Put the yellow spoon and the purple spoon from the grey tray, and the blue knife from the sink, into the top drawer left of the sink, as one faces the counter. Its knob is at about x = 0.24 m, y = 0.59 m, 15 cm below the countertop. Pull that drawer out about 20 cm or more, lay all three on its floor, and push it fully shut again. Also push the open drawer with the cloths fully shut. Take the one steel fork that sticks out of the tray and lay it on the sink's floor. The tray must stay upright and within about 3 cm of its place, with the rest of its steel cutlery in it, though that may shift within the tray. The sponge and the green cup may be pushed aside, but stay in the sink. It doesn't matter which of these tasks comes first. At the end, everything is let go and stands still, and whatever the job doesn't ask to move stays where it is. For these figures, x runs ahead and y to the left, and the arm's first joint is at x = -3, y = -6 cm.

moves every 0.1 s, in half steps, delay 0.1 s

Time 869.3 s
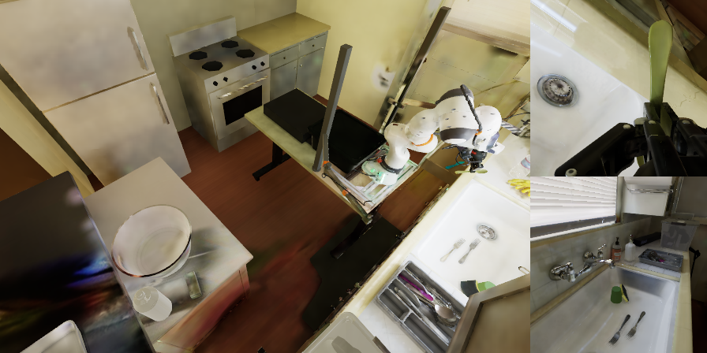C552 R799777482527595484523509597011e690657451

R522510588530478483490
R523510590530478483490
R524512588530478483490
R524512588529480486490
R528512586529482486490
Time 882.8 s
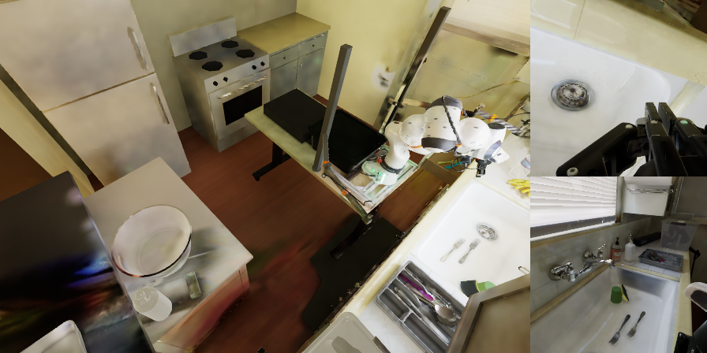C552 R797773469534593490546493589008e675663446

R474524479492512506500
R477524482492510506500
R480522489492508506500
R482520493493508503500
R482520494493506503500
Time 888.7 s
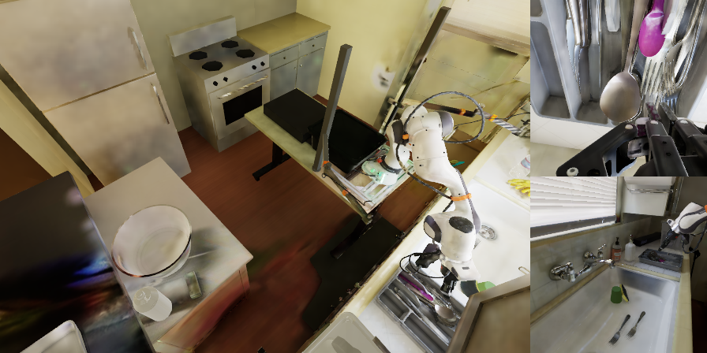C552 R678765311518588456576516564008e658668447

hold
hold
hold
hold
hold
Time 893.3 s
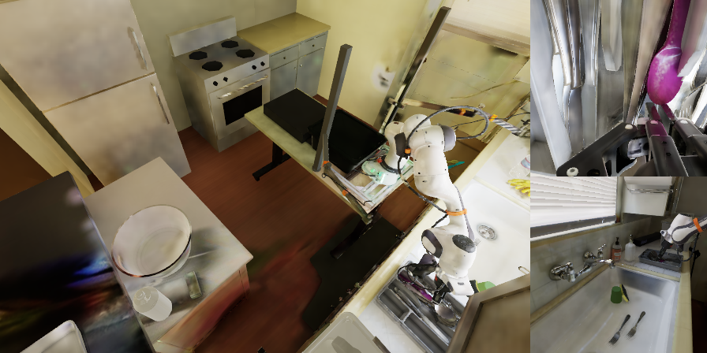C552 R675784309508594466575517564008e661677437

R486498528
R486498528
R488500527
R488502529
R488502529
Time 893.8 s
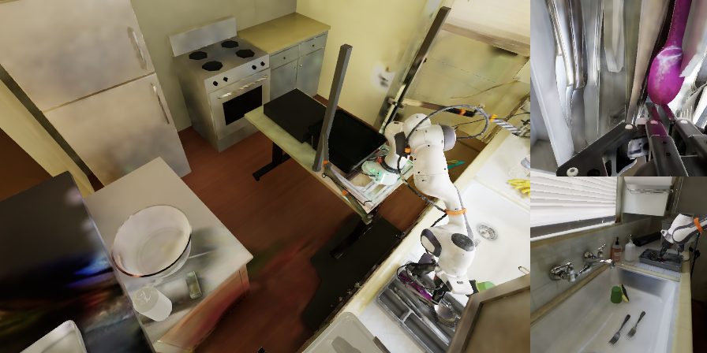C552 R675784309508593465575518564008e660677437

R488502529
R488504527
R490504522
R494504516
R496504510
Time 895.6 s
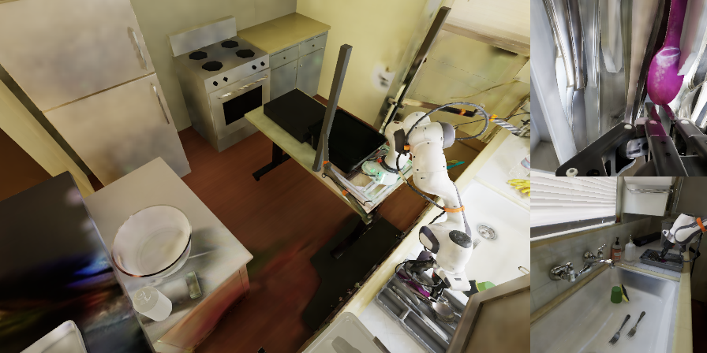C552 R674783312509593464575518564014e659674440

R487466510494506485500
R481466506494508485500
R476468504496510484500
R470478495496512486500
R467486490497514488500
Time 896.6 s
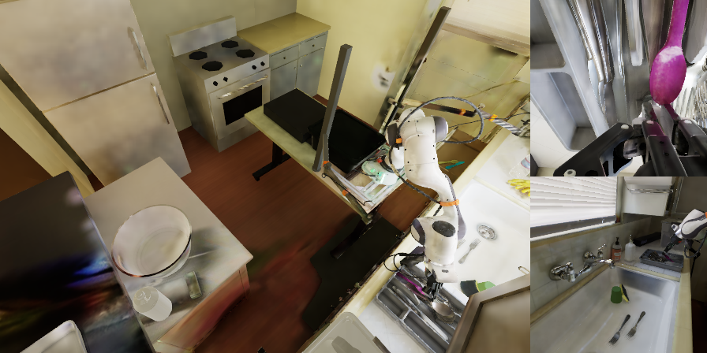C552 R666773311516588455585511552014e654673445

R475544472504514494500
R486544471504510494500
R493544473505508496500
R499532472505508496500
R504522472505506496500
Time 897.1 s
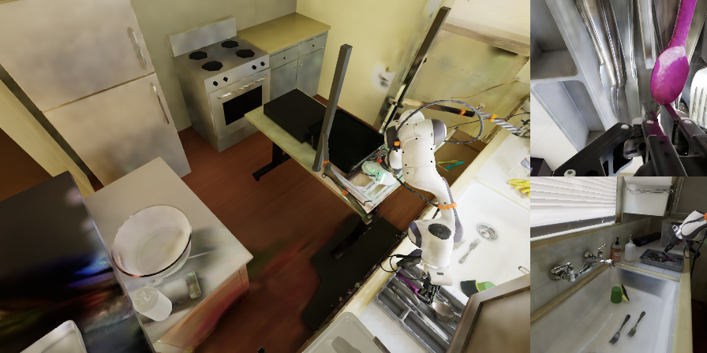C552 R663776308516588454587509548014e653675444

R506504474503506497500
R508488473503504497500
R505472481502504495500
R502454488501504493500
R498462510508504492500
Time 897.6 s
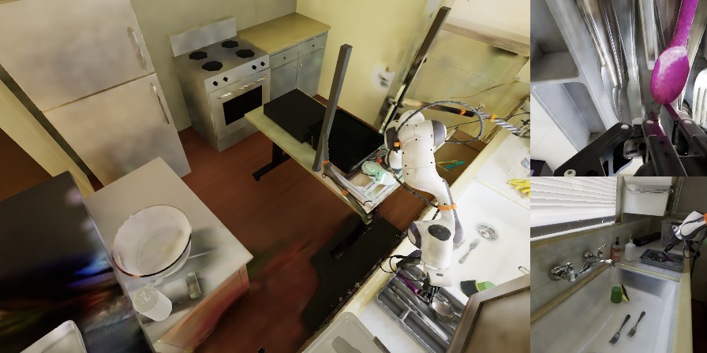C552 R663775308516588455587509548014e653675443

R495474528513504495500
R501486523511502495500
R507494527512502497507
R511498526512500497507
R513498525512500497505
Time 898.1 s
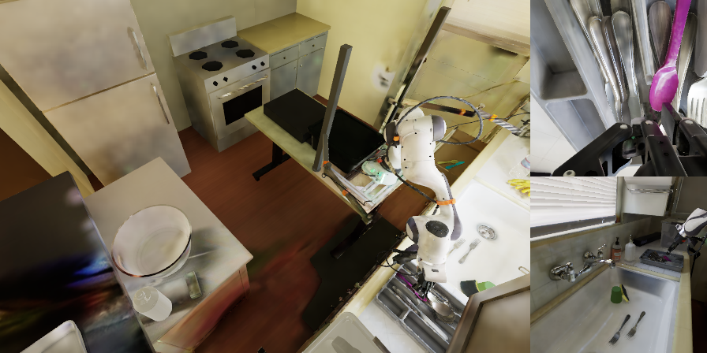C552 R659774314516591461589505546018e652672447

R513494514509502496500
R513492510507502497500
R513490505507502495500
R514490503505500496500
R514490503505500496500
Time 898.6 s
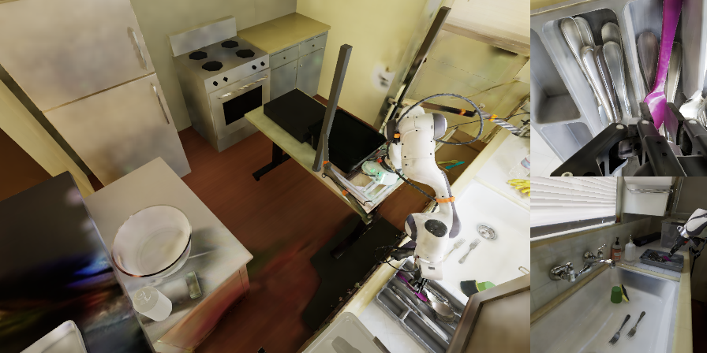C552 R657776320515593467589502546020e653670449

R513488501505500496500
R513488501505500496500
R514486498
R517484493
R519484488
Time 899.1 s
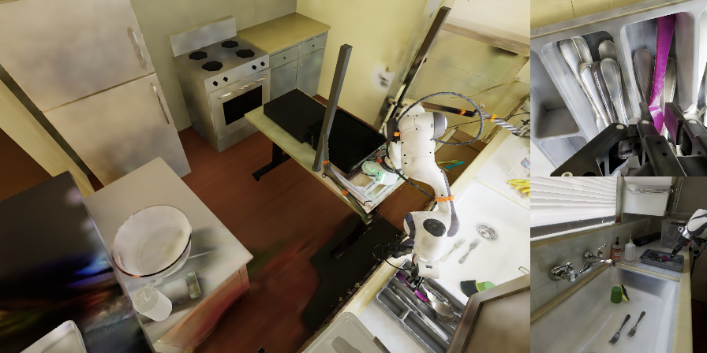C552 R656777324515594469589501546020e653669450

R519484483
R521482483
R520482481
R520482481
R516484482
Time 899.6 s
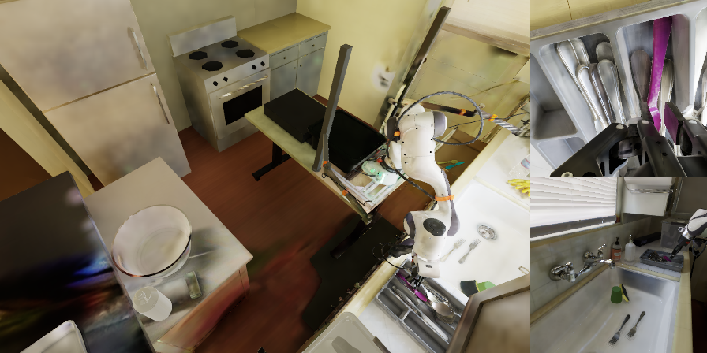C552 R657777324515594470589500546020e653669450

R508488483
R503492486
R500498489
R501502491
R501504493
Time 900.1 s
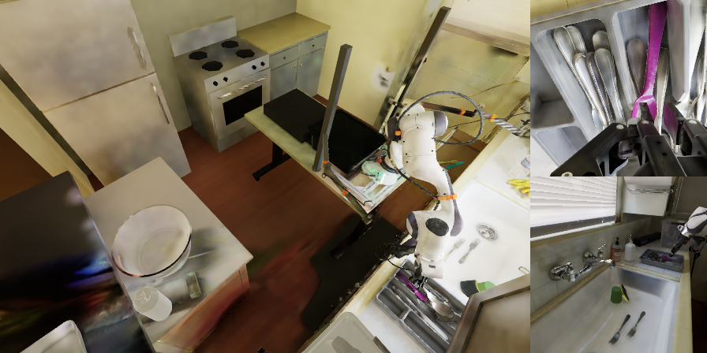C552 R659774323516594469589500546020e654668450

R502506495
R500508496
R498508496
R497506497
R497504497
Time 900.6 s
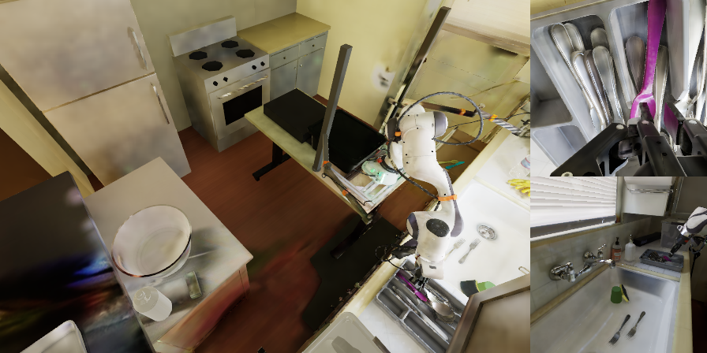C552 R659775322517594469589499546020e653669450

hold
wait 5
R490508517501502502500
R484516533
R478526546500504504500
R479530552
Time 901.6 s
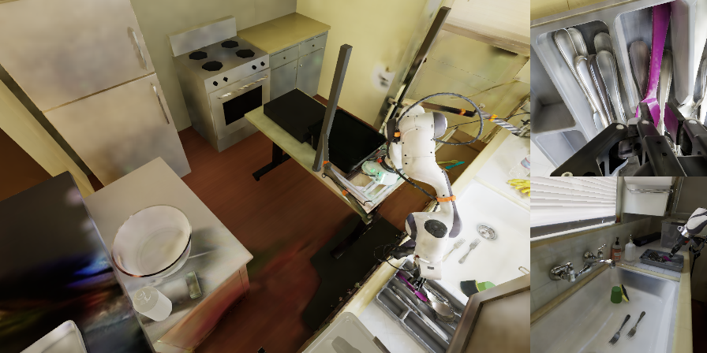C552 R657777323516594470589499545020e653669449

R481526552
R487524540
R491520530
R497518523
R499516518
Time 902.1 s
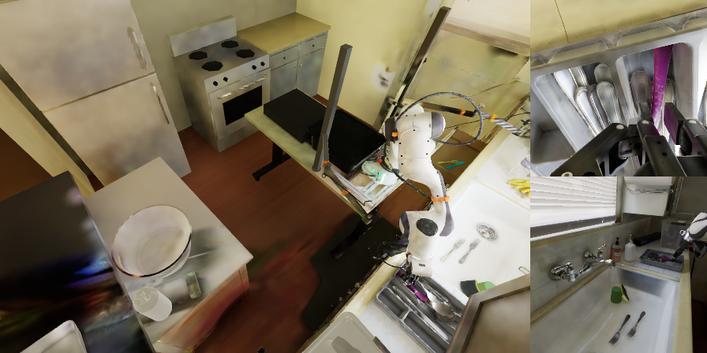C552 R655782327516594470590498544020e652669450

R501516513
R501518508
R503520503
R504520500
R504516500
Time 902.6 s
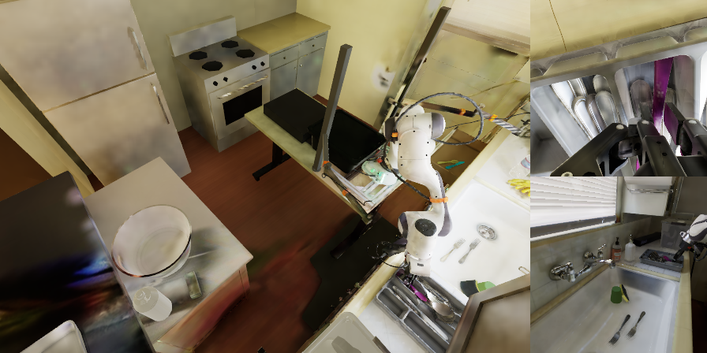C552 R655785328516594471590499545020e652670450

R503510501
R501506502
hold
R502504504
R502504506
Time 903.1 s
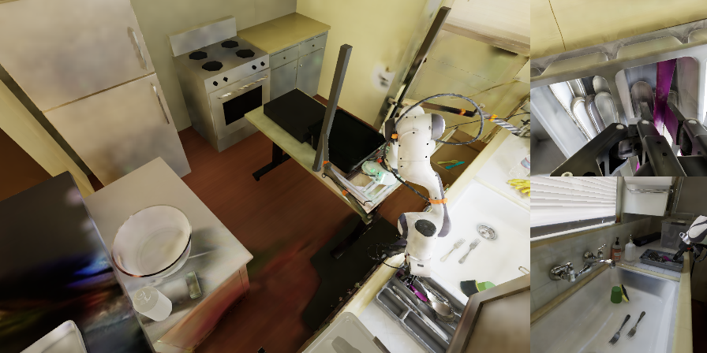C552 R655786328515594470589500545020e652670449

R502502506
R500500504
R497498503
R497496503
R497496503
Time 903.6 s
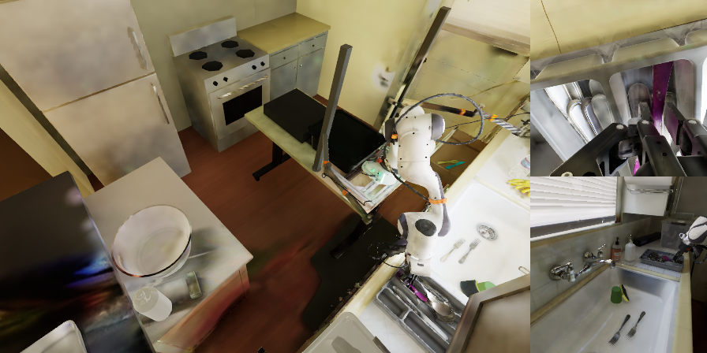C552 R656787328515594469590501544020e652670449

R497496503
R499496503
R501496502
R503496501
R503496501
R503496501500500500480
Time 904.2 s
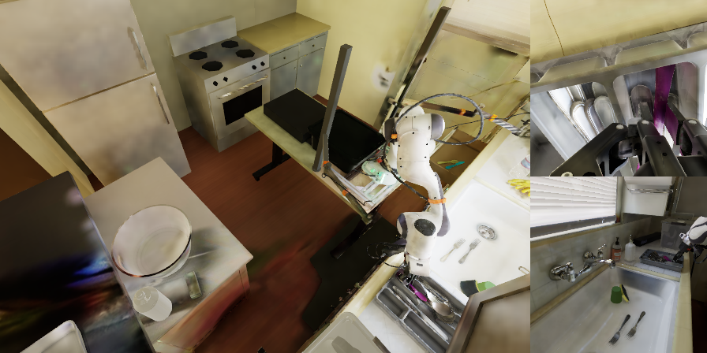C552 R655787328514594469590501544020e651670449

R503498501500500500480
R501498502500500500483
R501500502500500500489
R499500503500502500489
R499500503500502500489
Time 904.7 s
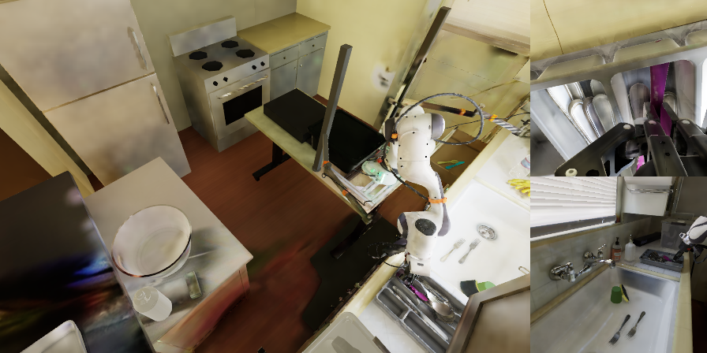C552 R656786328514594469590501544011e652670450

hold
hold
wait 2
R500474496
R501446493
R510414493497490503490
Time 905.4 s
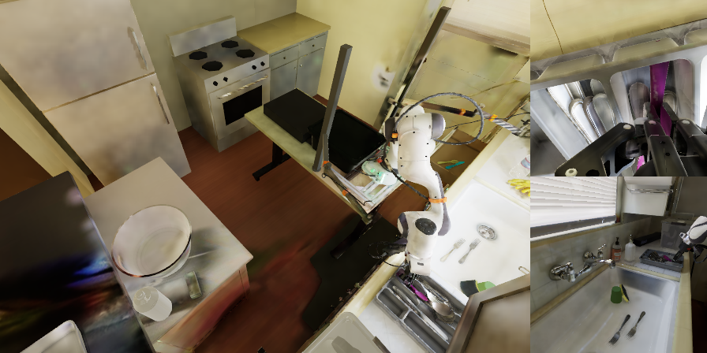C552 R655784328514594468590502543011e652669451

R521392498499480507490
R530396505497468512490
R536410509495462513490
R535434511497464512490
R531454513498468510490
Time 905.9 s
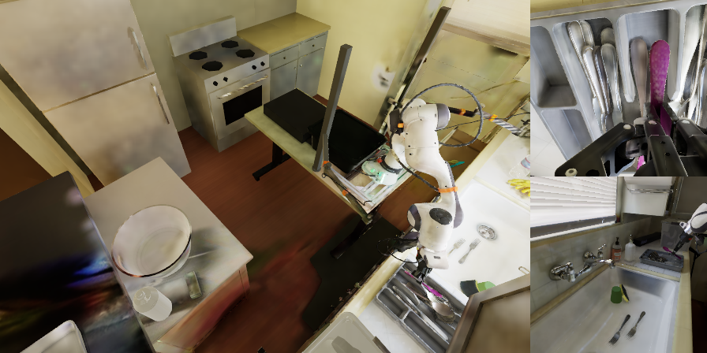C552 R659767326512593464583511554011e656663456

R520474511500478506490
R512486508503484501490
R505494507504490498490
R503496503503492497490
R505496502503494497490
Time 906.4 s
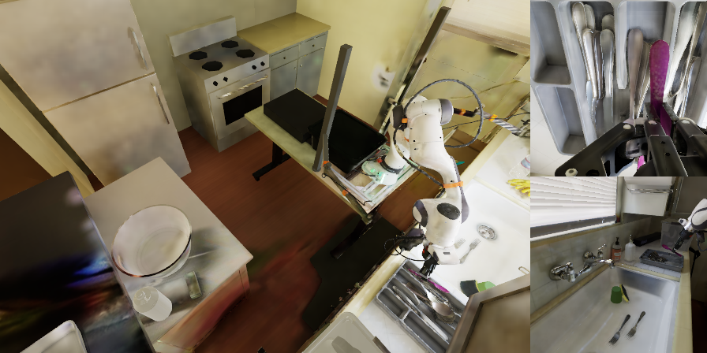C552 R661763327510593464577515562011e658660458

R506494500503494497490
R506494500
R503494497
R500494494
R498494494
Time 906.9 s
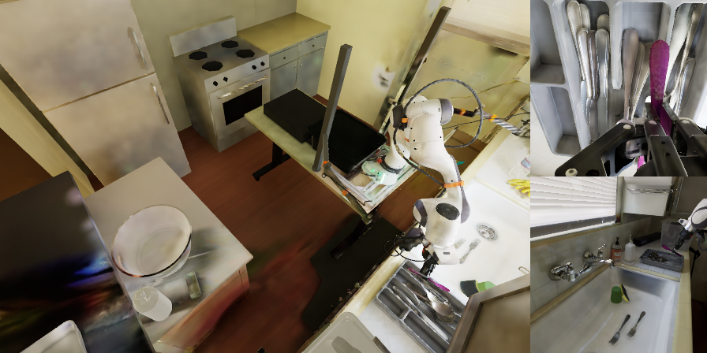C552 R662763328512593466575514564011e658660459

R498496494
R500498496
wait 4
R508502499e498502496
R529504501502500499490e503500497
R561504505504498498490e508498494
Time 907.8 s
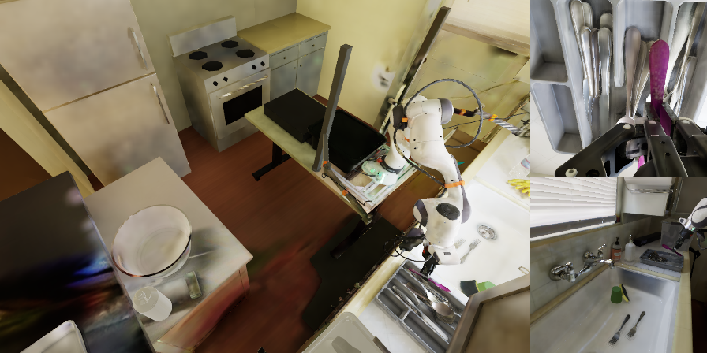C552 R662762328512593466575514564011e658660459

R598506511506496500490e518496492
R634510519509496501490e527492491
R664514533510496504490e535488492
R684516550512494508490e543484495
R698518568511494511490e551480498
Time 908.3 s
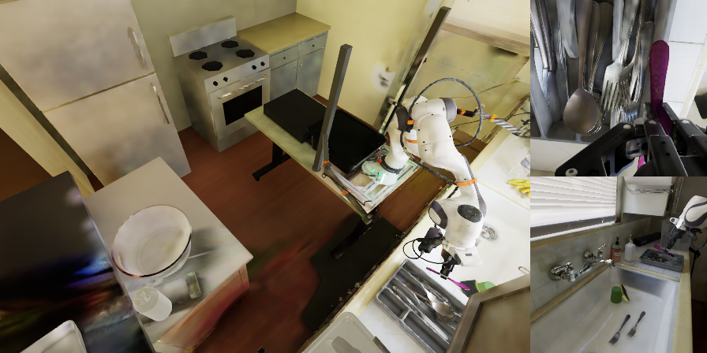C552 R689762330517595472571508570011e663659457

R706518587511494515490e560476503
R707520606509494520490e567474509
R705522624506492524490e573470513
R699522642501492528490e578470519
R688524657497492529490e580468525
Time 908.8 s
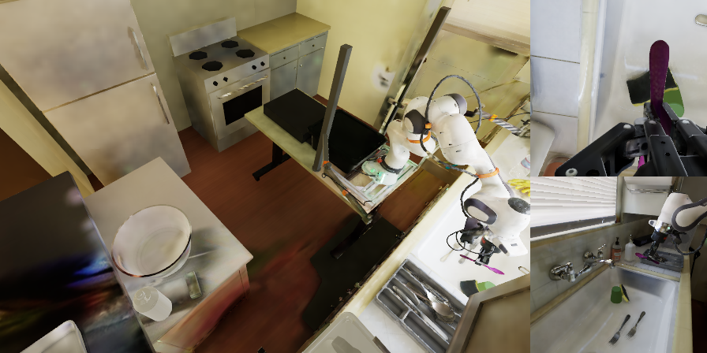C552 R729764346513597480565506576011e671657456

R675526667492492532490e580468529
R658528674487492531490e581470533
R641530679482492529490e579472538
R621530679477492527490e577472543
R603532678471492523490e572474548
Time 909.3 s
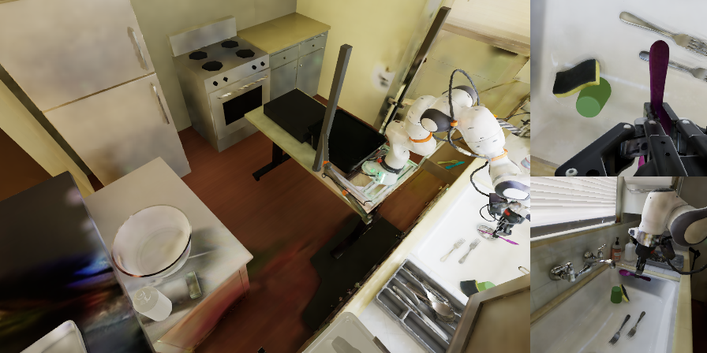C552 R766767380500598479556518581011e683653459

R588532671465492521490e569476551
R572530665463490516490e566478553
R559528655462488512490e559480553
R546526645461488506490e553482554
R536526632461488501490e548486551
